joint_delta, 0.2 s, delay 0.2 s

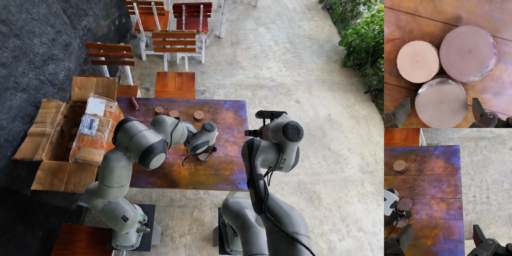R joints -6 -63 -6 -163 -1 126 -9, 350 -345 385, 46 -1 -89, 0 -100 1, 88. L joints -34 29 -12 -124 10 151 -69, 386 -105 16, -1 1 -100, 28 -96 -1, 88. Camera -149 -35 1277, 50 1 -86, 4 -100 1

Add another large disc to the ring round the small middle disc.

R500500500500500500500501 L495495504492501511498500
